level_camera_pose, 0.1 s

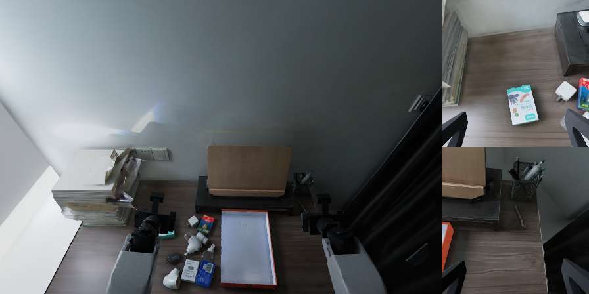R 359 740 435, 11 61 79, 99 -15 -2, 89. L -234 735 439, -8 62 78, 99 17 -3, 89. Base. Head 0 42. Camera 974, 0 67 74, 100 0 0
R590685359511561579599485498089 L442684360492562578599517497089 B500500500 E500500

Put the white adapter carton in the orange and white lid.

B509497500
